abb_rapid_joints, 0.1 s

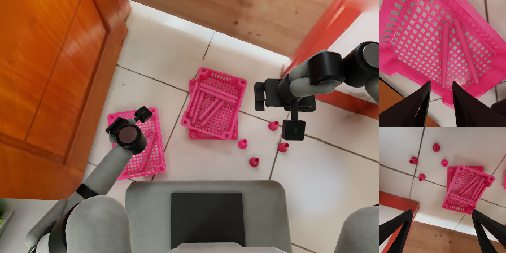R joints -33 67 -29 -126 -21 -51 -90, 361 -173 336, 2 1 -100, 2 100 1, 89. L joints 9 44 -23 -126 -53 80 -78, 339 250 87, 0 1 -100, -69 -72 0, 33. Camera 121 57 942, 30 -2 -95, -1 -100 1
T_ROB_R: MoveAbsJ [-33.2,66.9,-29.5,-126.1,-20.9,-51.3,-90.4], vmax, fine, tool0;
T_ROB_R: g_MoveTo 89.1;
T_ROB_L: MoveAbsJ [8.7,44.1,-23.3,-125.5,-52.8,79.9,-77.7], vmax, fine, tool0;
T_ROB_L: g_MoveTo 32.8;

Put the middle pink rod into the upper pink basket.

T_ROB_R: g_MoveTo 88.9;
T_ROB_L: MoveAbsJ [9.7,43.1,-22.3,-125.0,-52.5,78.9,-77.0], vmax, fine, tool0;
T_ROB_L: g_MoveTo 32.9;
